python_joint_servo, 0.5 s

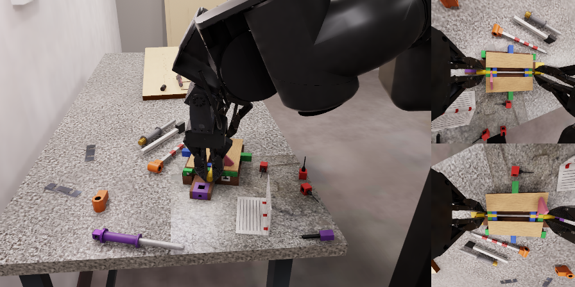R joints -85 -34 109 -118 -61 73 -6, 381 -118 42, 27 -1 -96, 96 3 27, 17. L joints -71 44 -92 -115 34 61 -31, 378 89 43, 1 -26 -97, -100 -3 0, 15. Camera 242 755 499, 16 -86 -48, -98 -18 0
right.servo_j([-1.482, -0.585, 1.902, -2.065, -1.061, 1.268, -0.110])
right.gripper.move(0.017)
left.servo_j([-1.231, 0.771, -1.608, -2.001, 0.599, 1.059, -0.546])
left.gripper.move(0.015)

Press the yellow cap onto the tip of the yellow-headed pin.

right.servo_j([-1.480, -0.561, 1.886, -2.051, -1.084, 1.283, -0.122])
right.gripper.move(0.000)
left.servo_j([-1.238, 0.775, -1.606, -2.007, 0.601, 1.059, -0.550])
left.gripper.move(0.000)
